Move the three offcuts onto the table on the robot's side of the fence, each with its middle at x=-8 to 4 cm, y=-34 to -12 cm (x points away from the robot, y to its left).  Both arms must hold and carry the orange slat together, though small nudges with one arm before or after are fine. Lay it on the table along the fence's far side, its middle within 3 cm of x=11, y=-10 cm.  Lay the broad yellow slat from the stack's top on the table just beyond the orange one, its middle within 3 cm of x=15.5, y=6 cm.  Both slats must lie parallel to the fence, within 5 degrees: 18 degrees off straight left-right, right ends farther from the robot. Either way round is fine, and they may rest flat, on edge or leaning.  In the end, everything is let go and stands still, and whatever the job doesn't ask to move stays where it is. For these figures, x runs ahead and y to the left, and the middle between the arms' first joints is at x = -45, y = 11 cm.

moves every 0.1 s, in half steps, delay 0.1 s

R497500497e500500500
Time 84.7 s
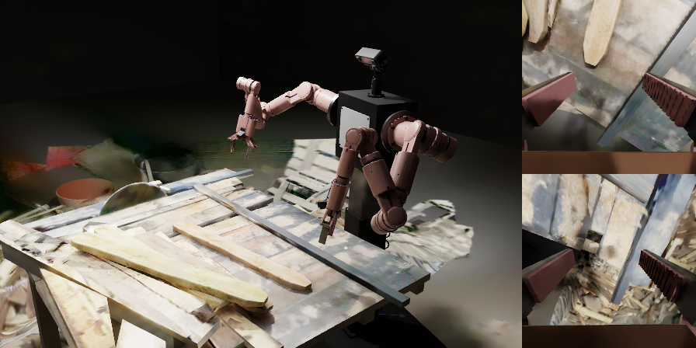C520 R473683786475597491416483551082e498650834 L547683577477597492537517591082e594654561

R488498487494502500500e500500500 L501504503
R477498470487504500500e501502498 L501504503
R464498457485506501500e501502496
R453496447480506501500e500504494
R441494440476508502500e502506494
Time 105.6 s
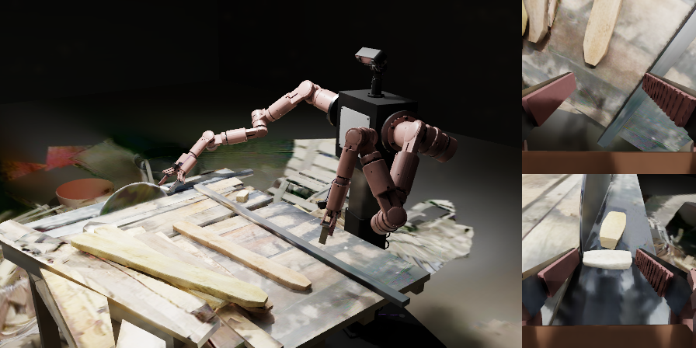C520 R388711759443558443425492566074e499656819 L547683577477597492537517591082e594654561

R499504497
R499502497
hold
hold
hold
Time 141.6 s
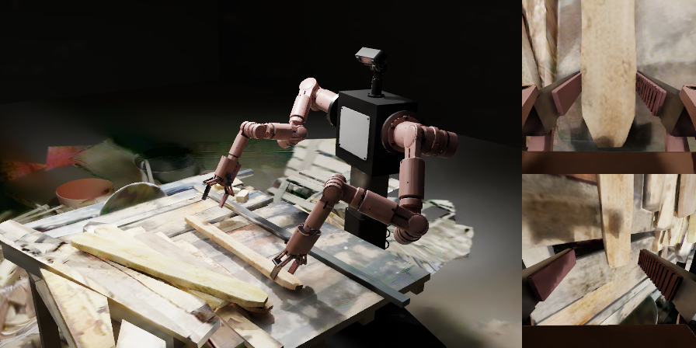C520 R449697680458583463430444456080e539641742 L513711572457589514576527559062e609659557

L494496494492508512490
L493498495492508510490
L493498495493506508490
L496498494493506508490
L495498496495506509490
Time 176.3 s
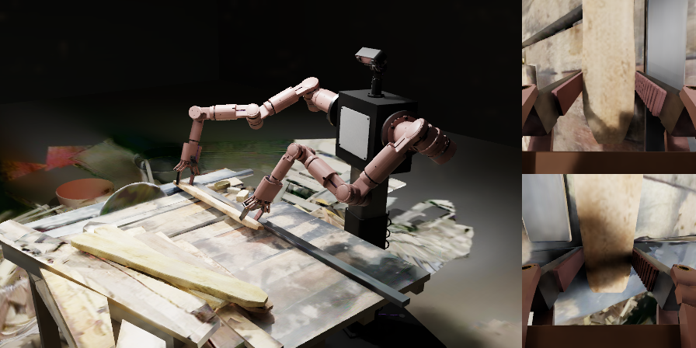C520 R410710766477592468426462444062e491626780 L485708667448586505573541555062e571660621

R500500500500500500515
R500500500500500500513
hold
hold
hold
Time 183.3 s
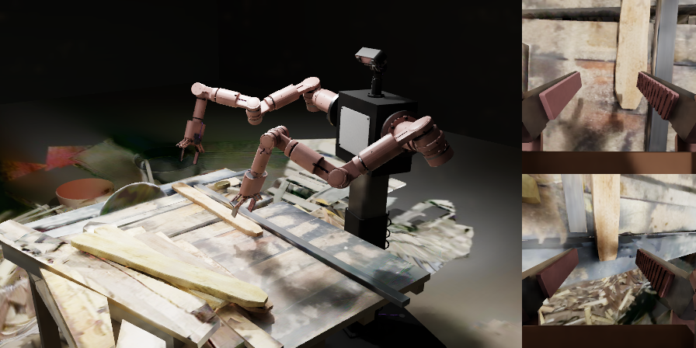C520 R414686774477592469426462444075e492618775 L479694651470591528573504568071e562643611

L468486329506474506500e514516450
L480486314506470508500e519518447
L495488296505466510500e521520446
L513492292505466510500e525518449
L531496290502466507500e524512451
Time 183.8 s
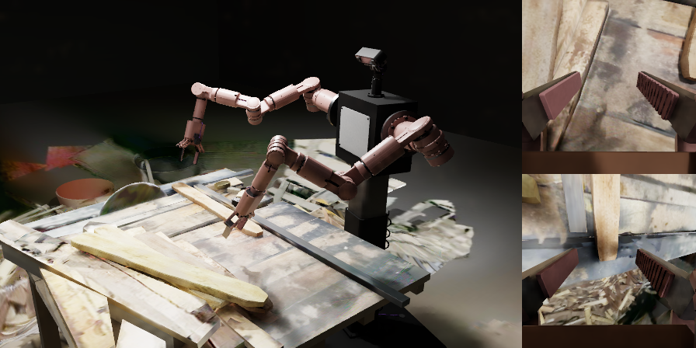C520 R414686774477592469426462444075e492618775 L474691602456587522553505585071e566647598

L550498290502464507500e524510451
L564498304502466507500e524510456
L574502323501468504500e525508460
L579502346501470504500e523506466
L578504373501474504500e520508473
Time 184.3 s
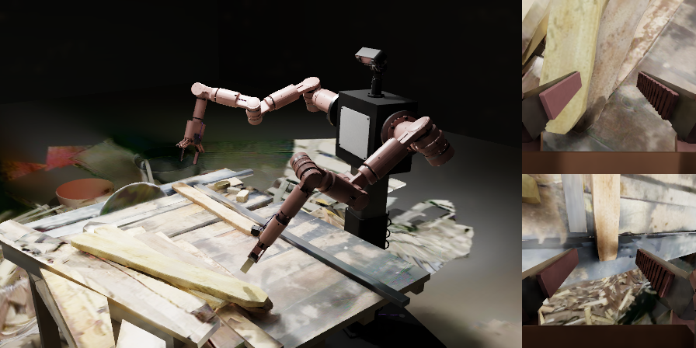C520 R414686774477592469426462444075e492618775 L489690550446584508524506597071e572650587

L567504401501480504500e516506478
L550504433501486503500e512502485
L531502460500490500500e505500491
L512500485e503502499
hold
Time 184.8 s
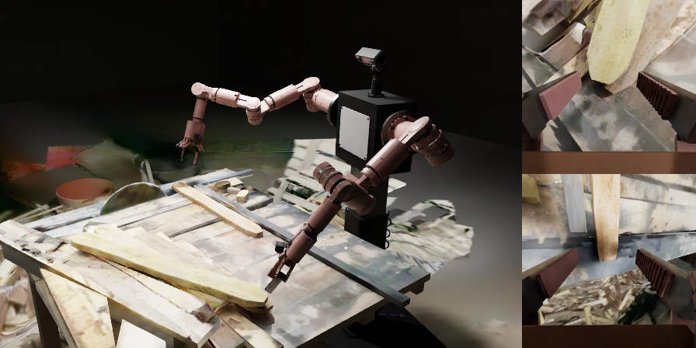C520 R414686774477592469426462444075e492618775 L503691530444583500510507599071e576651582

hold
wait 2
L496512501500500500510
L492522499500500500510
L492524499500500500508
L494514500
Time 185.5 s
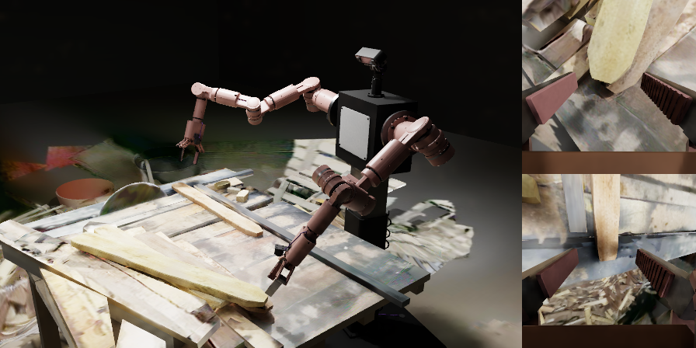C520 R414686774477592469426462444075e492618775 L502694530444583499509507599080e576651582

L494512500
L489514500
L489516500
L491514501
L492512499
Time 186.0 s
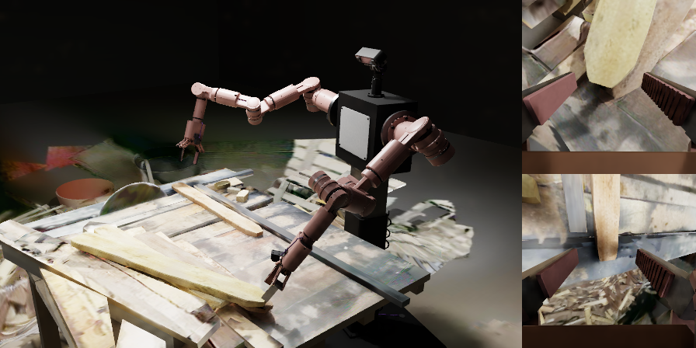C520 R414686774477592469426462444075e492618775 L500698530444583500509507599080e576652582

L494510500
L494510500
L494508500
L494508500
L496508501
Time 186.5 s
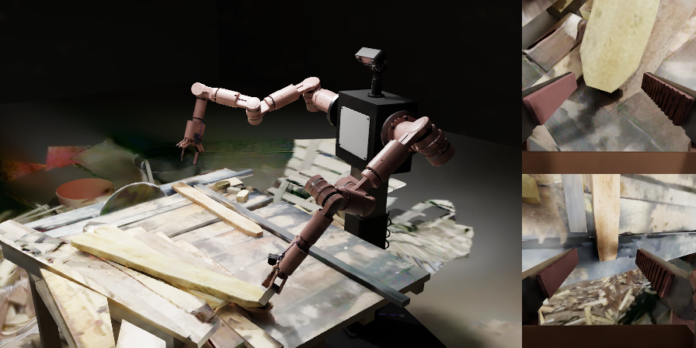C520 R414686774477592469426462444075e492618775 L498700530444583500510507599080e576652582

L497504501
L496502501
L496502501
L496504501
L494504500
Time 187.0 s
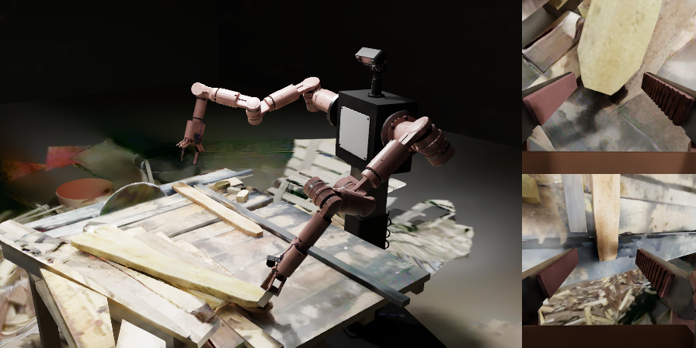C520 R414686774477592469426462444075e492618775 L497702530444583500510507599080e577652582

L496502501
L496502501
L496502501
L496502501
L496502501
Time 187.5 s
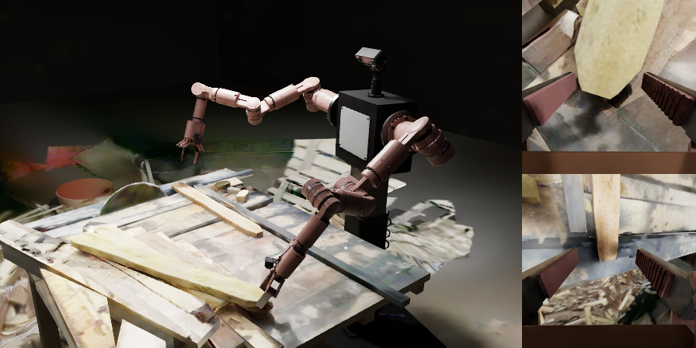C520 R414686774477592469426462444075e492618775 L496703530444583500510507599080e576652582

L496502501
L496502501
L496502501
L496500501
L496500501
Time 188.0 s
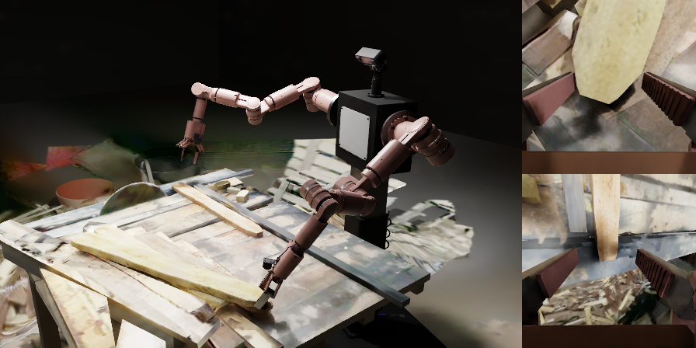C520 R414686774477592469426462444075e492618775 L495704531444583500510507599080e576652582

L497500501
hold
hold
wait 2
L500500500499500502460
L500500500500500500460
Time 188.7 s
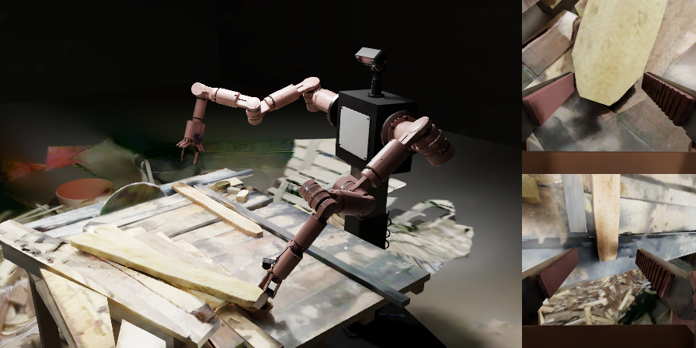C520 R414686774477592469426462444075e492618775 L494703530444583500510507599080e576652582

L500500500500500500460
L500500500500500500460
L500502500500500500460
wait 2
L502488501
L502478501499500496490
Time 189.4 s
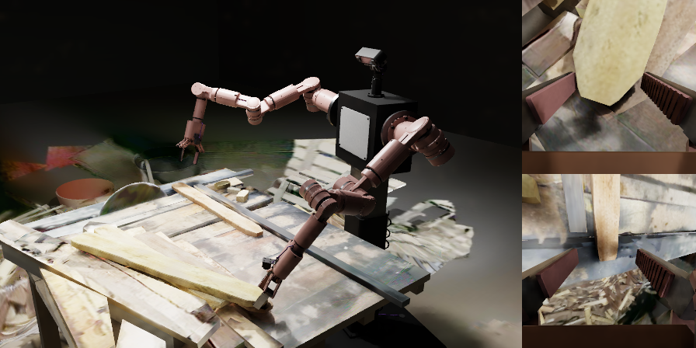C520 R414686774477592469426462444075e492618775 L494703531444583500510507599079e576652582

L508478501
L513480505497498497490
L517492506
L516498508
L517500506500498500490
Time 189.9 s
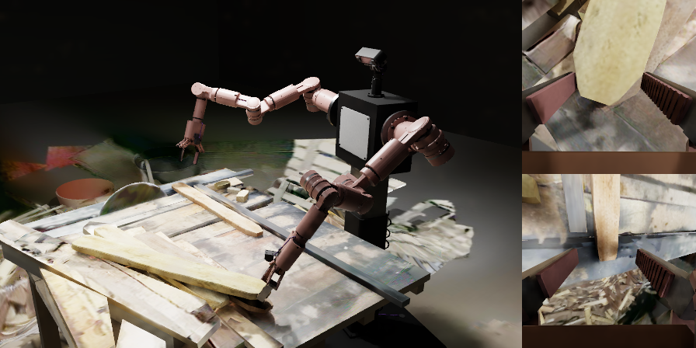C520 R414686774477592469426462444075e492618775 L497699532446584498508507599079e575651584

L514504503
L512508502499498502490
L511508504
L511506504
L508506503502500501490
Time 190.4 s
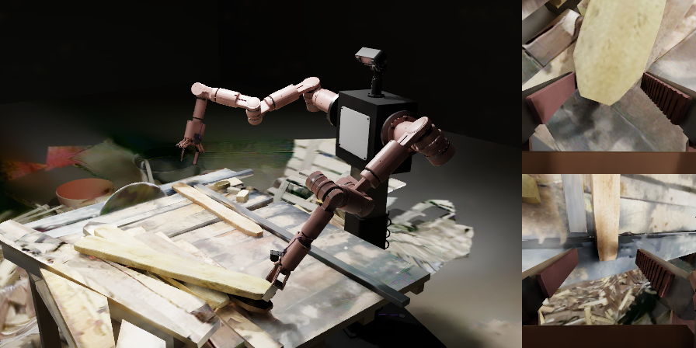C520 R414686774477592469426462444075e492618775 L500700533445584497506507600079e576655586

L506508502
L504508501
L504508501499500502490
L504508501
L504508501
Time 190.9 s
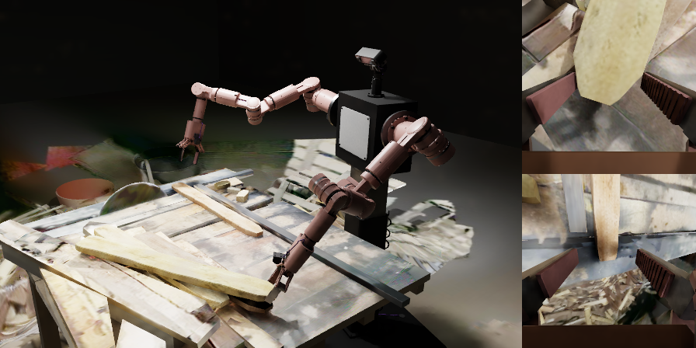C520 R414686774477592469426462444075e492618775 L502701533445583498505506600079e577656587

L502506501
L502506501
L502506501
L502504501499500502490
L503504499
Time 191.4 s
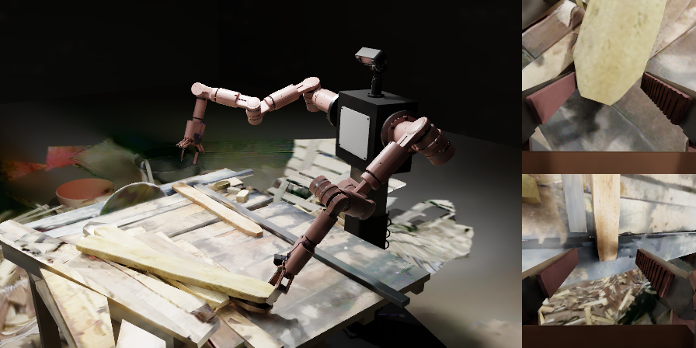C520 R414686774477592469426462444075e492618775 L502703534444583498505506600079e578657588

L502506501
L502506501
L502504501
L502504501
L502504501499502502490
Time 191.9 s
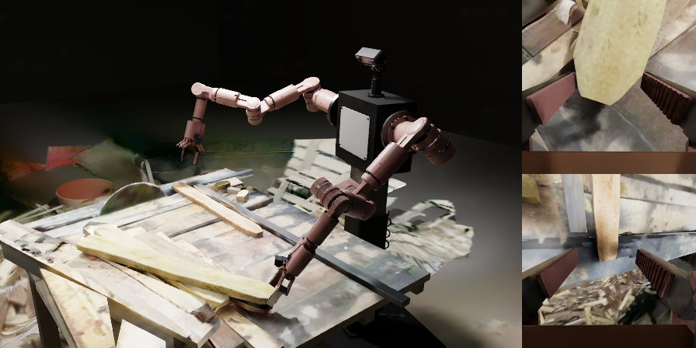C520 R414686774477592469426462444075e492618775 L503704534444583498505506600079e578658588

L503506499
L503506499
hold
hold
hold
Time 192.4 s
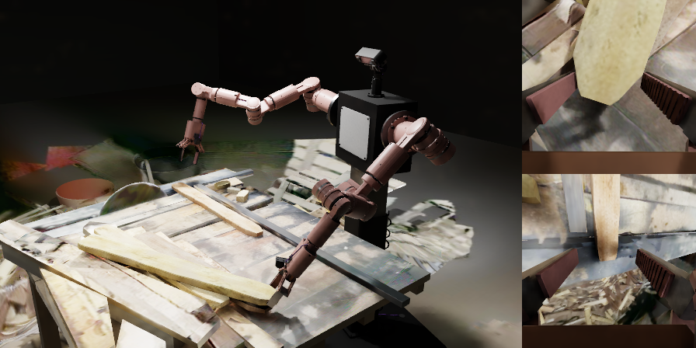C520 R414686774477592469426462444075e492618775 L503705534443582498506507600079e579659589

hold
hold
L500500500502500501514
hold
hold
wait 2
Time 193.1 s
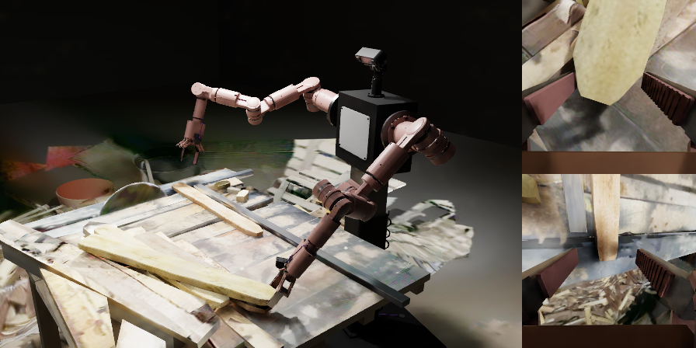C520 R414686774477592469426462444075e492618775 L503705534443582498506507600080e579659588

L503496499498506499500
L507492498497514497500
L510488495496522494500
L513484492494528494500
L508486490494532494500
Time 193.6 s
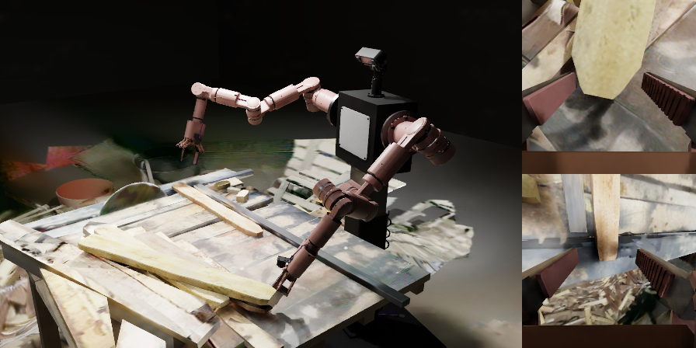C520 R414686774477592469426462444075e492618775 L505704534446584503519508598080e579656583

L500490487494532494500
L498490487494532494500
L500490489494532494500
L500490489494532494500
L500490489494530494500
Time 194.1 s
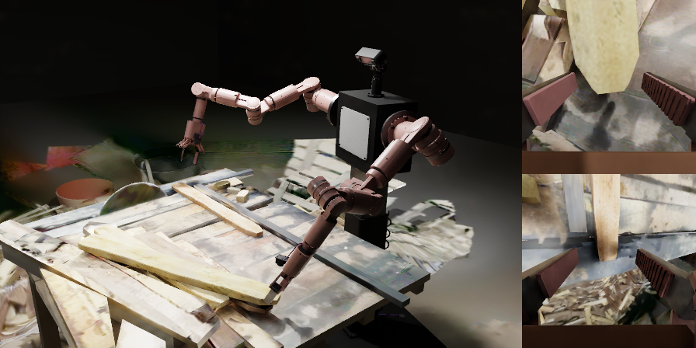C520 R414686774477592469426462444075e492618775 L506702532455588514549511586080e579646571

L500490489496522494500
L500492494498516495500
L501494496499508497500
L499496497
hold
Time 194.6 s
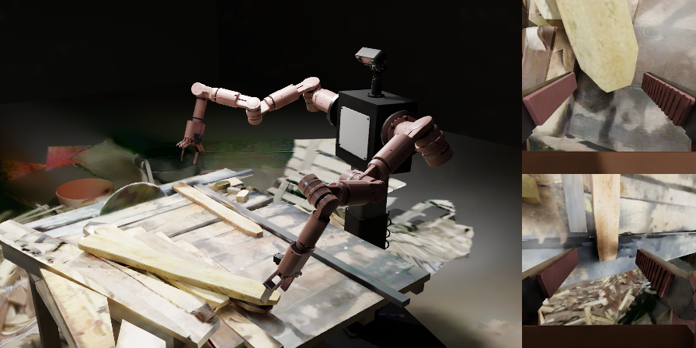C520 R414686774477592469426462444075e492618775 L506700530461590519563511577080e578634564

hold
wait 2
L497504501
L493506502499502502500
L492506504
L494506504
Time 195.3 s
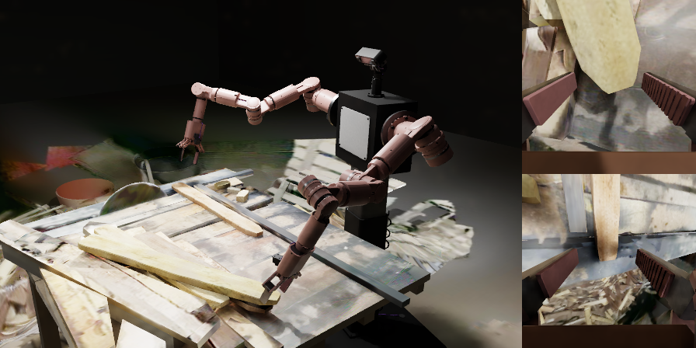C520 R414686774477592469426462444075e492618775 L505701530460590518563512577080e578634564

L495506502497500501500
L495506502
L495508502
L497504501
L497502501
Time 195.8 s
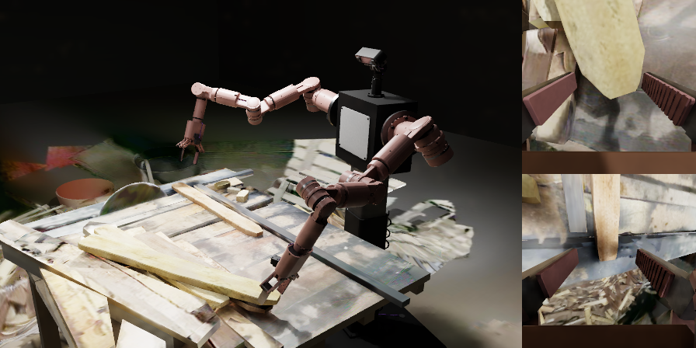C520 R414686774477592469426462444075e492618775 L503702530459590517563514576080e578635565

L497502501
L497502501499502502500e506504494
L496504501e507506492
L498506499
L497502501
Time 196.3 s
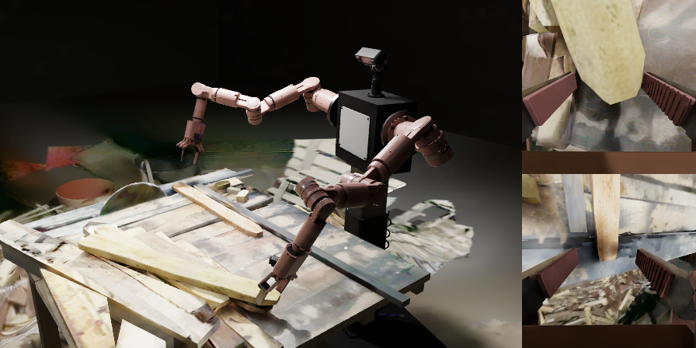C520 R414686774477592469426462444075e492618775 L502703531459589518564515576081e579636565

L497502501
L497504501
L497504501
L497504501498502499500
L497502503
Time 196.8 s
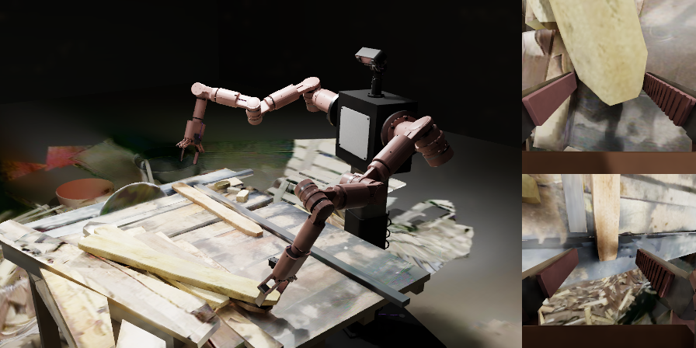C520 R414686774477592469426462444075e492618775 L502704531459590517564514576081e579635564

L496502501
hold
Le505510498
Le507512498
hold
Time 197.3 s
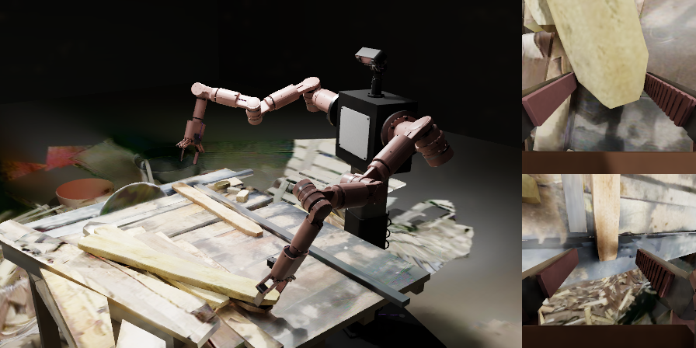C520 R414686774477592469426462444075e492618775 L501704532459590517564514575081e579635564

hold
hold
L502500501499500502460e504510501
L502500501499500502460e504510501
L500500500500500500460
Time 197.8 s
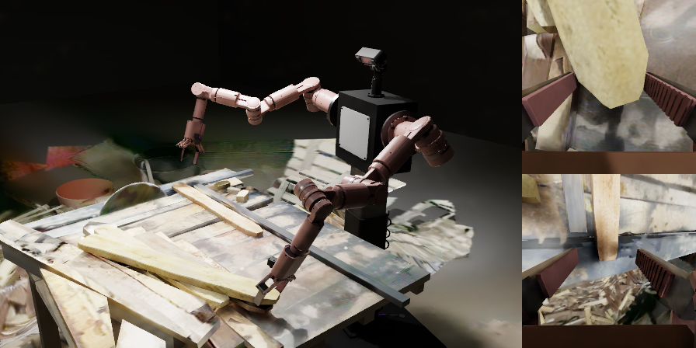C520 R414686774477592469426462444075e492618775 L501704531459589517564515575081e579636564

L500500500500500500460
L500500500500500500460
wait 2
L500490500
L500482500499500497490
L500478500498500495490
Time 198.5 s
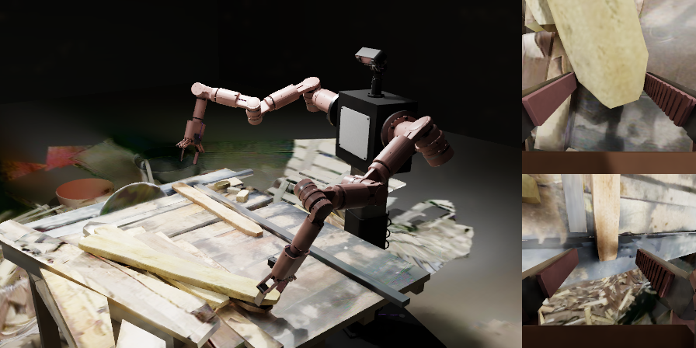C520 R414686774477592469426462444075e492618775 L501704532460590517564514575081e579636564

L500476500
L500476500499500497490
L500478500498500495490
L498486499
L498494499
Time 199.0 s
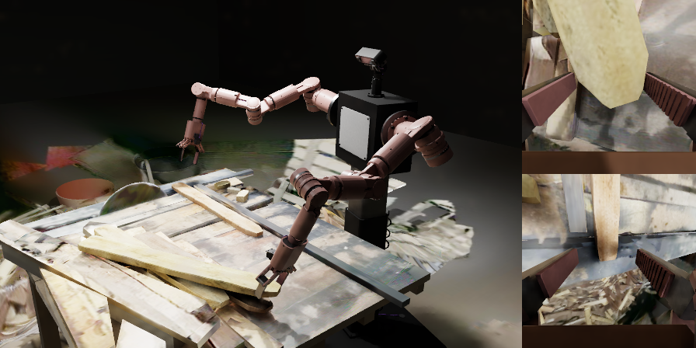C520 R414686774477592469426462444075e492618775 L502698532463592516564513575081e577632564

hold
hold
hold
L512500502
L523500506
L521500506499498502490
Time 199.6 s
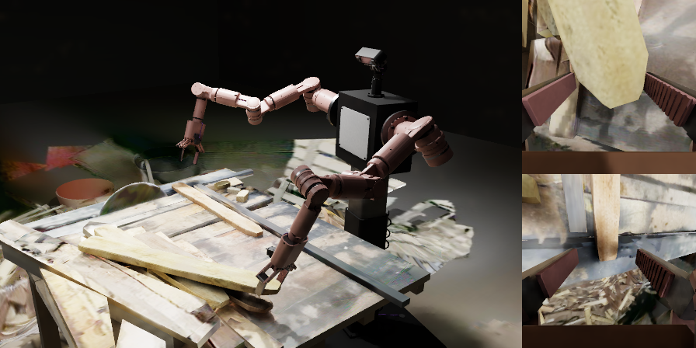C520 R414686774477592469426462444075e492618775 L503697532463592515564514575081e578633564

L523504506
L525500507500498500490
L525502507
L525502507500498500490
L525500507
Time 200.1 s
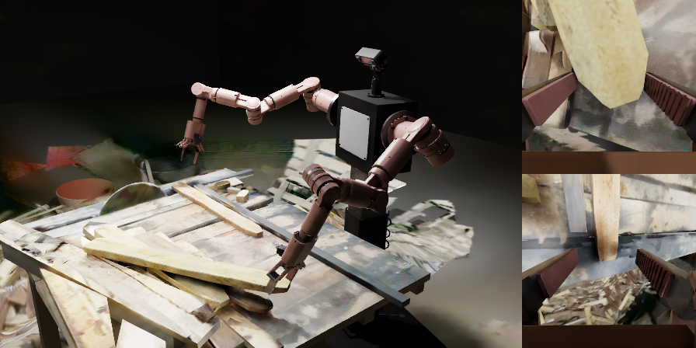C520 R414686774477592469426462444075e492618775 L509696533462591514562514577081e581642566

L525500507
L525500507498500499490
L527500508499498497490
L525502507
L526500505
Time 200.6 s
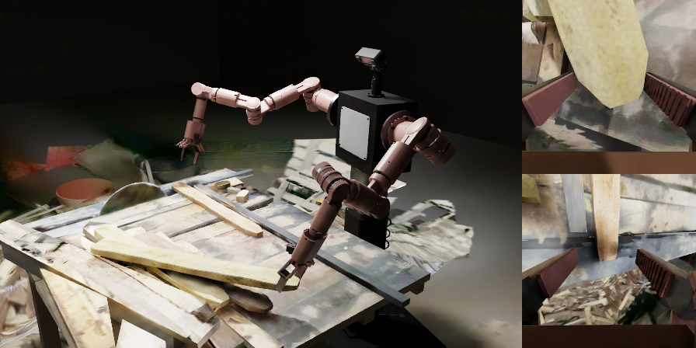C520 R414686774477592469426462444075e492618775 L516696535463592513560513579081e583649568

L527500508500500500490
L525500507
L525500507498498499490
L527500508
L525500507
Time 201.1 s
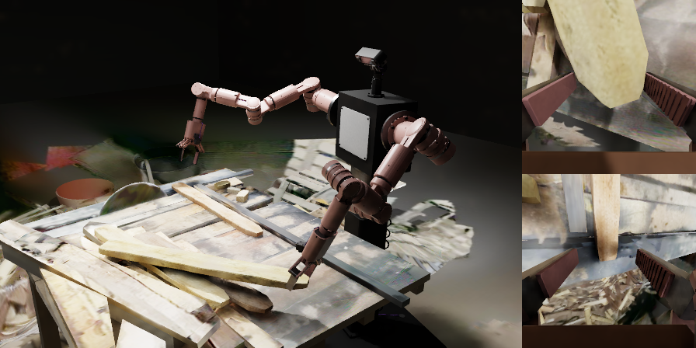C520 R414686774477592469426462444075e492618775 L523696537463592512559513579081e585654570

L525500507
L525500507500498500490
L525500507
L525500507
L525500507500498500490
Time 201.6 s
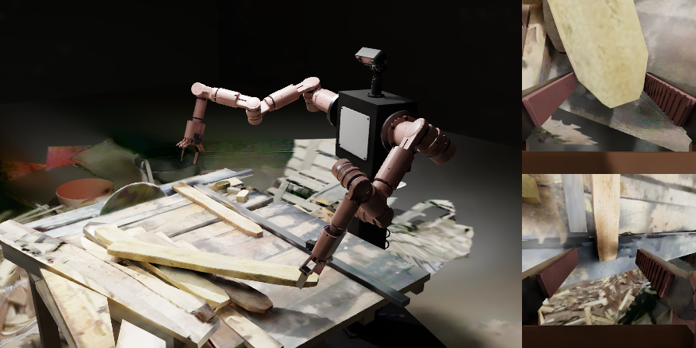C520 R414686774477592469426462444075e492618775 L530696539463592512558513580081e588658572

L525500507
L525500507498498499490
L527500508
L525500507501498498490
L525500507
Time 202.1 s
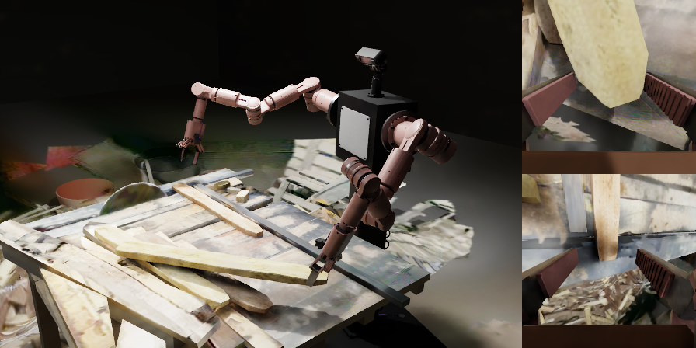C520 R414686774477592469426462444075e492618775 L537696541463592511557513581081e590661574

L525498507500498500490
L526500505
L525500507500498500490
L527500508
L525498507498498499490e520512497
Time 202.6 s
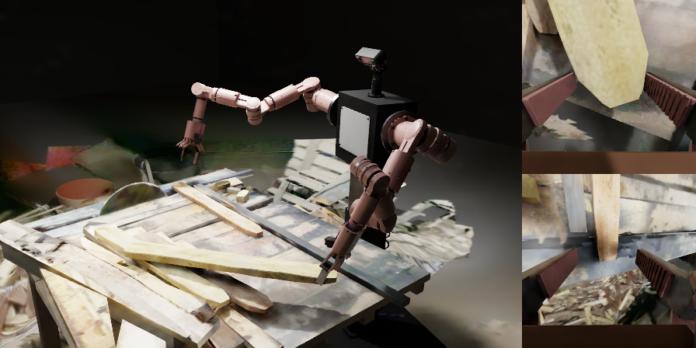C520 R414686774477592469426462444075e492618775 L544695543464593510555513582081e592664576

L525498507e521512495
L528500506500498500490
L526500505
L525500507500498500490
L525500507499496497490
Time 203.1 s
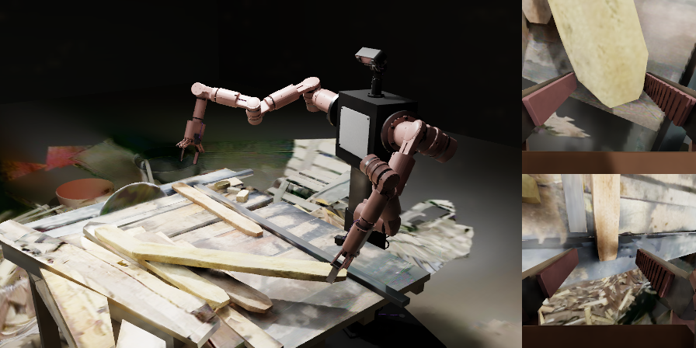C520 R414686774477592469426462444075e492618775 L551695545464593509554513583081e596666576

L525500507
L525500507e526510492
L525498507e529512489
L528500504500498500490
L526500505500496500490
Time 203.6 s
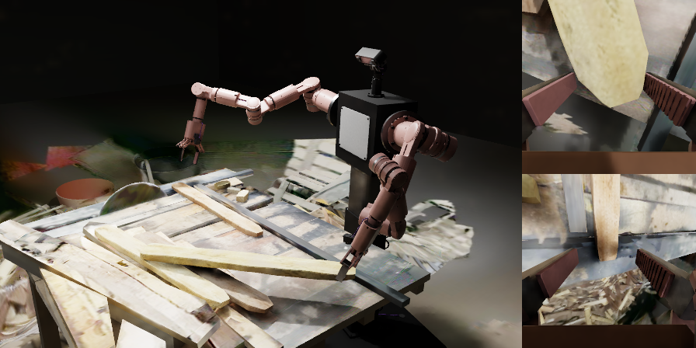C520 R414686774477592469426462444075e492618775 L558695547465593509552512584081e600669575

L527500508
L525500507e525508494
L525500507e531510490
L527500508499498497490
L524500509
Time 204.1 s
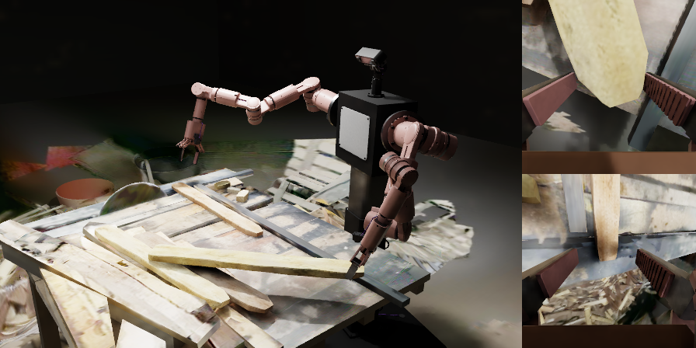C520 R414686774477592469426462444075e492618775 L565695549464593508551512585080e605671575

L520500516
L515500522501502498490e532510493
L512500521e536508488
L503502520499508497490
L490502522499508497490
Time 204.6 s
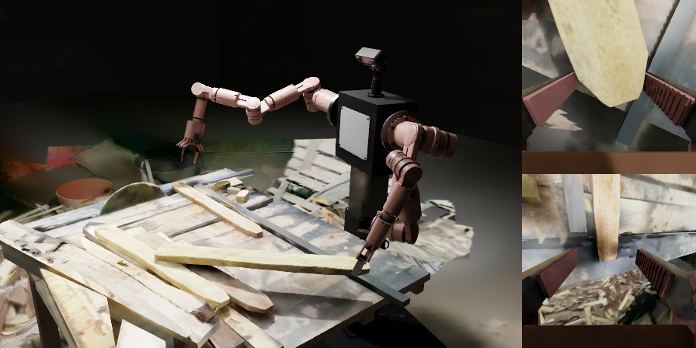C520 R414686774477592469426462444075e492618775 L569695554466594508550511586080e610673574

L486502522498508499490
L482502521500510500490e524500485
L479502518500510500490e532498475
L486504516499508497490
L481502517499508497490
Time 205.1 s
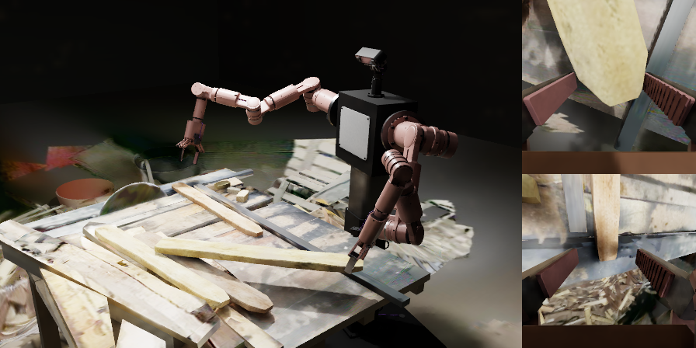C520 R414686774477592469426462444075e492618775 L566696559468594510555510583080e613673572

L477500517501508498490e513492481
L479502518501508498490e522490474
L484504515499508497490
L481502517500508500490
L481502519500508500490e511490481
